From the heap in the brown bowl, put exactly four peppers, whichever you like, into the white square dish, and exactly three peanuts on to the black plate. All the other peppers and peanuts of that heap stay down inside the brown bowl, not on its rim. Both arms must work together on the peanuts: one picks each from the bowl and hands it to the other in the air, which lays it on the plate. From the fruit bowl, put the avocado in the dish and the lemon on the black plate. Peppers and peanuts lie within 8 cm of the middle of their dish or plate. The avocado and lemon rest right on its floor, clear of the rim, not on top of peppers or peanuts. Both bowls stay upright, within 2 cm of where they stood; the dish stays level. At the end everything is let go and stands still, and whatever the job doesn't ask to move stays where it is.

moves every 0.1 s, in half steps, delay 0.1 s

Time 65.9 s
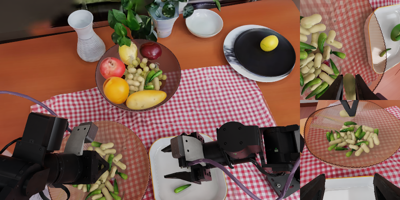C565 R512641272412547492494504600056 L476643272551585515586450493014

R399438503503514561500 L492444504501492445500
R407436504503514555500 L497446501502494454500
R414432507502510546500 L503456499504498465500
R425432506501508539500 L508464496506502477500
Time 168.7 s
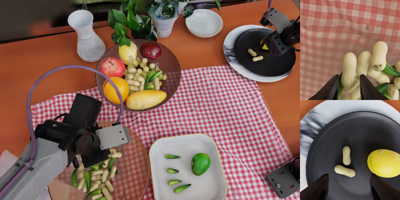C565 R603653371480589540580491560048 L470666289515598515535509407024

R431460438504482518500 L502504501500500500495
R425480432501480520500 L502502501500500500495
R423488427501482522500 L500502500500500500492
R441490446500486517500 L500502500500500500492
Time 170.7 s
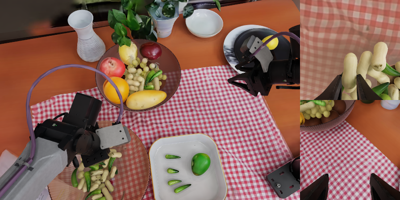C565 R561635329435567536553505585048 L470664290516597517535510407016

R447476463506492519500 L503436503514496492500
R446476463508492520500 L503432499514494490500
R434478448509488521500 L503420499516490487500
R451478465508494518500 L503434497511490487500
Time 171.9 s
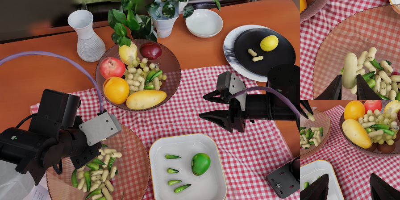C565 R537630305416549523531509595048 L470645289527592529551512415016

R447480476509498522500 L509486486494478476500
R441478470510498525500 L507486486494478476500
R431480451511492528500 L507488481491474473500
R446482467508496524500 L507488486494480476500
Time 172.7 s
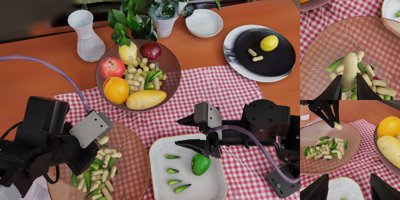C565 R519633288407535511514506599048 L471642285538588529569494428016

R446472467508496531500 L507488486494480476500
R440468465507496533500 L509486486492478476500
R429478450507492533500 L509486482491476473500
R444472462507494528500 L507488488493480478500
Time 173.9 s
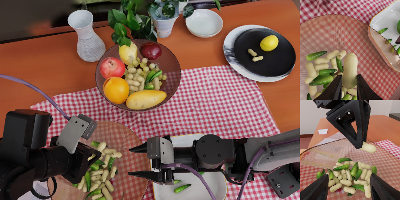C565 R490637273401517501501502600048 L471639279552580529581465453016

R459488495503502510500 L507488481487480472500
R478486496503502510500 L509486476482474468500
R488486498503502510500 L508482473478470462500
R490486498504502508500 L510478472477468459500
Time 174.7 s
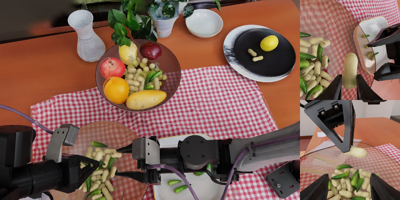C565 R484637273401516501501502600048 L471636272564571530576438483016

R490488498502502507500 L509484482483480470500
R490488498502502507500 L508486479483480470500
R490488498502502507500 L509486486487484476500
R490488498502502507500 L509490493494490483500
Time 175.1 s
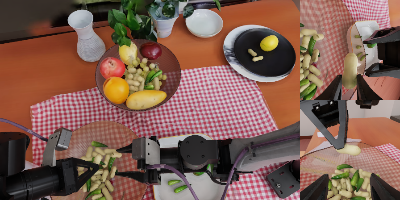C565 R484637273401516501501502600048 L471634270569565531570428497016

R490486498502502507500 L507492498498496489500
R491488497502502507500 L505496498499498491500
R494492498502502505500 L504498495500500494500
R496494499 L504498495
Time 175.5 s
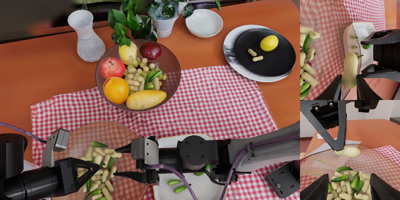C565 R483636273401514501501502600048 L472633270570563532567426501016

R496496499 L504498495
R496496499 L504498495
R496496499 L504498495
R496496499 L504498495
R496496499 L504498495
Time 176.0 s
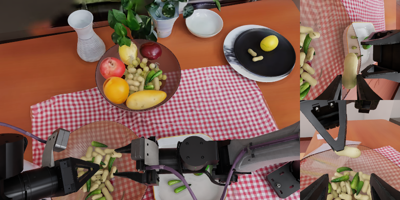C565 R483636273401514501501501600048 L472633270571563532567425501016

R498496499 L503500497
R498496499
hold
hold
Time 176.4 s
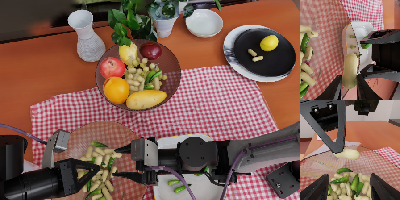C565 R483636273401513502502501600048 L472633269572562532565424500016

hold
hold
hold
hold
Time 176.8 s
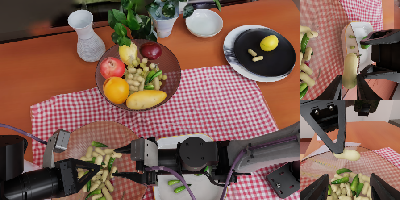C565 R483635273401513502502501600048 L472633269572562532565424500016

hold
R499500502506498502495
R499500502510498502495
R499498504524494505492
R500494504535492504492
R500492506545490506494
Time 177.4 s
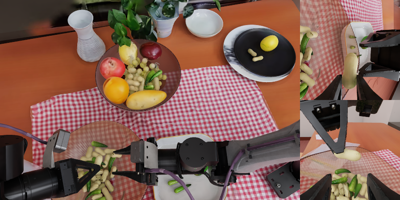C565 R483636273401512502501496600041 L472633269572562532565424500016

R500492506551486506500
R499494508553486507500
R500496511555486507500
R500494506555484507500
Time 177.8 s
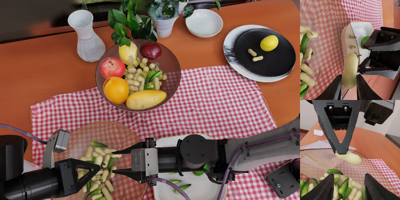C565 R482635273400509499496471596035 L472633269572562532565424500016

R500492506557484508500
R500490506557484508500
R500492506557484508500
R500494504556484506500
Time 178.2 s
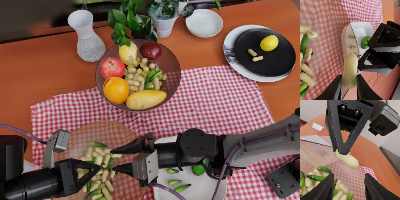C565 R482634274400507494491447584035 L472633269572562532565424500016

R499496504556484506500
R499498504556484506500
R500500504556484506500
R500506504556486504500
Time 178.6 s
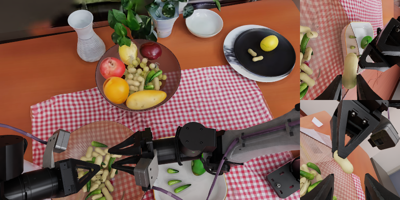C565 R481631275401504489489425566035 L472633269572562532565424500016

R500510504555486501500
R498510506555486501500
R498512506556484499500
R495514507554484499500
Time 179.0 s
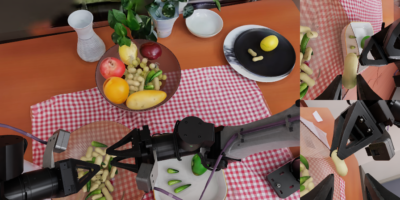C565 R480630275401503484490410542035 L472633269572562532565424500016

R496518505554486499500
R487524500546486498500
R482530498540488496500
R485530499526492493500
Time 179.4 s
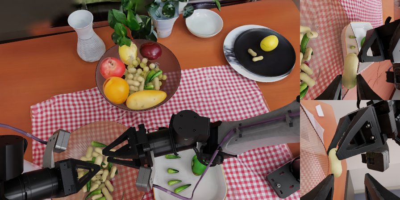C565 R478629275402504479492402517035 L472633269572562532565424500016

R489530500514494492500
R490526498505496491500
R486524497501496492500
R485524499499498491500
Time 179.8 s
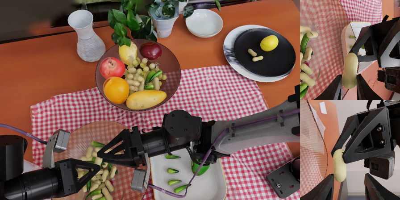C565 R476630275403506478492401509035 L472633269572562532565424500016

R486522497498498493500
R486522497498498493500
R491522495498498493500
R497518497498498493500
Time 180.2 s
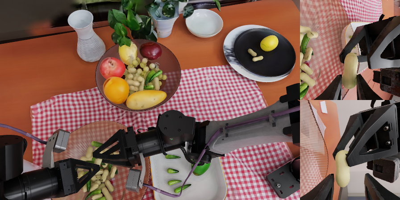C565 R473632275403507478492401508035 L472633269572562532565424500016

R501516496498498493500
R501514498498498493500
R501514498498498493500
R501514498496498492500
R501516498496498492500
R503516497496498492500
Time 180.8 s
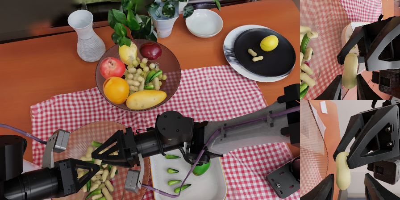C565 R472632275403507478492401507035 L472633269572562532565424500016

R503516499496498492500
R503518499496498492500
R503518499496498492500
R503516499496498492500
R503516499496498492500
R503516499496498492500
R503516499496498492500
R503516499496498492500
R503516499496498492500
R503512499498498495500
R503508499
R501506498
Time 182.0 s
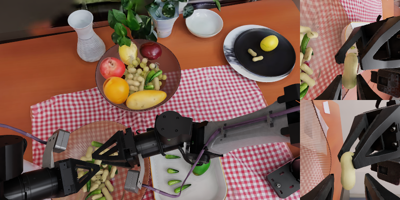C565 R472633275403508478490401508035 L472633269572562532565424500016

R501506498
R503506499
R503504499
hold
hold
R503504499
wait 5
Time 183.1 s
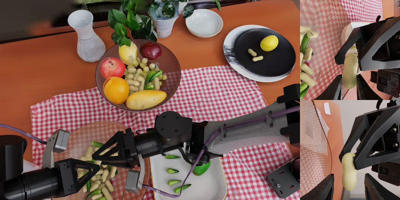C565 R472634275403509477489401508035 L472633269572562532565424500016

hold
R501502503501502498495
R501502503501502498495
R501502503501502498492
R499500502500502500492
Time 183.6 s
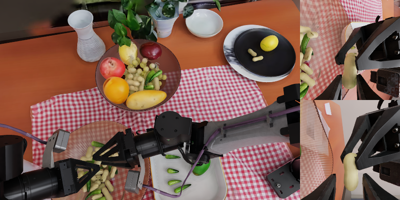C565 R472634275403510477488401509029 L472633269572562532565424500016

R501498503500502500492
R499498502500502500492
R499498502500502500492
R501498503500502500492
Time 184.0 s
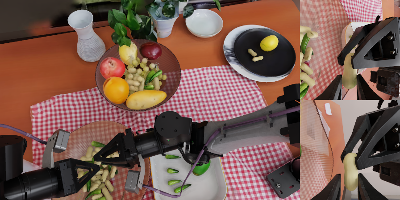C565 R472634275403510477488401509019 L472633269572562532565424500016

R501500503500502500493
R501502503500502500494
R501502503500502500495
R501502503501502498495
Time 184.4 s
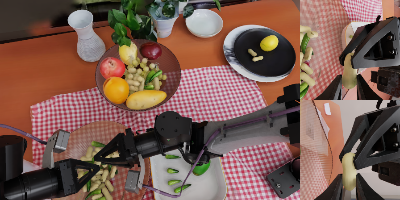C565 R472634275403509477489401509014 L472633269572562532565424500016

R501502503501502498506
hold
hold
hold
L500498500500500500527
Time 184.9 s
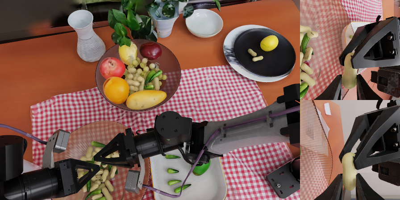C565 R472634275403509477489401509014 L472633269572562532565424500016

L500498500500500500527
L500498500500500500517
R500494500
R500492500
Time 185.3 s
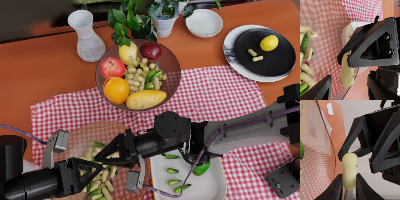C565 R473635275403511477486401509014 L472633269572562532565424500042

R500492500
R514490509
R527490519
R551474523
R566446529503500510500
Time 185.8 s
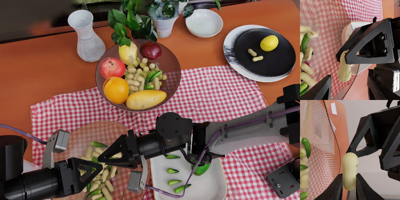C565 R475638275404514477483402510014 L472633269572562532565424501042

R569422526503498514500
R571418522501496513500 L500488500504500500540
R572430518499496508500 L500478500507500498540
R578444518499498504500 L501470498511500500530
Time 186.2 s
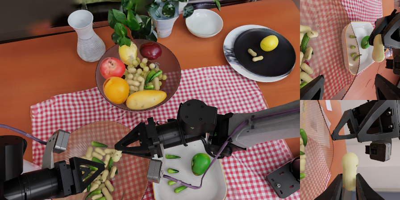C565 R486629280403511480487401510014 L472633269572562532565424500070

R558462511 L501478498509500499509
R558472517492504499500 L500468496511500498505
R561480527486510497500 L498460495513500499500
R573484538481516495500 L498448493518500498500
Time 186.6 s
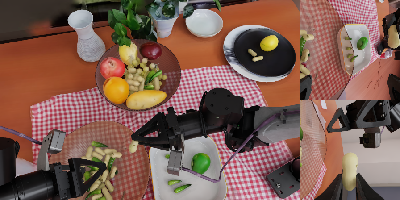C565 R496623284402509482489401511014 L472628268572559536564424496089

R576478547475522497500 L500462494513500499500
R575480551471526498500 L499480497507500498500
R557490542474522497500
R555496546472526496500 L499506504
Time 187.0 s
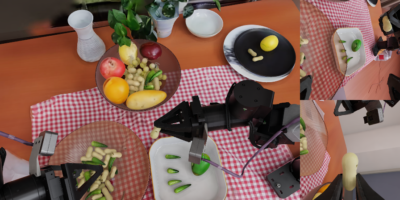C565 R508620290401509492489403522014 L472621267573555540564423490089

R560498552470528493500 L500506504
R555500546474526495500 L500506504
R559496549472528496500 L499506504
R562504551470528495500 L499506504
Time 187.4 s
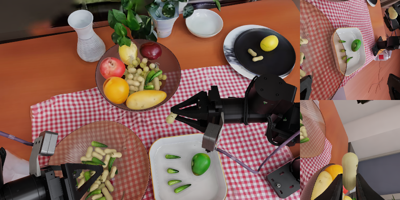C565 R517618297401510504492407535014 L472621267573555540563423490089

R555510546472526494500 L499506504
R560510546470526493500 L499506504
R562514546469528493500 L499506504
R557516542472524494500 L499506504
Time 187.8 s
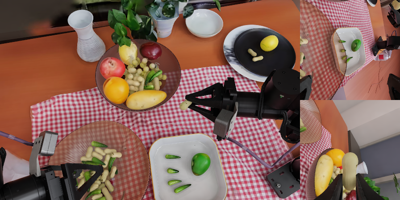C565 R526618305402513517496412547014 L472621267573555540563423490089

R559518543470526493500 L499506504
R562524544469526493500 L499506504
R556522538470524493500 L500506504
R558524539470524493500 L499506504
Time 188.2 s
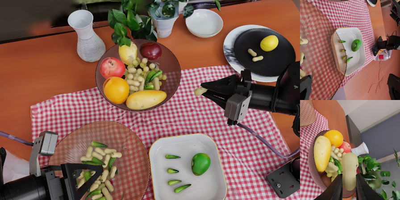C565 R536619313406518530503418557014 L472621267573555540563423490089

R560530539468524495500 L499504504
R555528535470522493500
R558526534470522495500
R558528532469520497500
